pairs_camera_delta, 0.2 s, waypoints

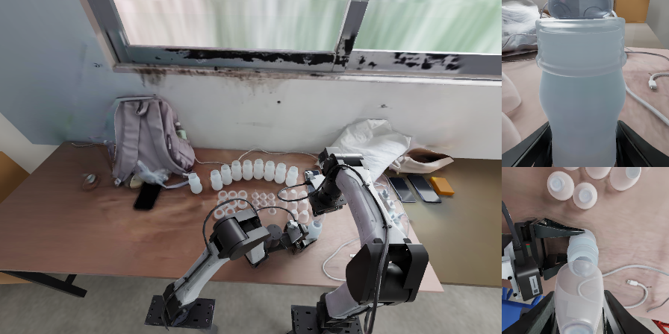R 234 151 690, 0 64 77, 96 -21 17, 38. L 232 260 797, 96 -16 25, 29 71 -65, 49. Camera 799, 0 -68 -74

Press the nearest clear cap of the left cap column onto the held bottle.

R: position x=+3 y=+10 z=+3 rotation rx=-1.0 ry=+0.0 rz=-0.6 grip=-5 | L: grip=-42
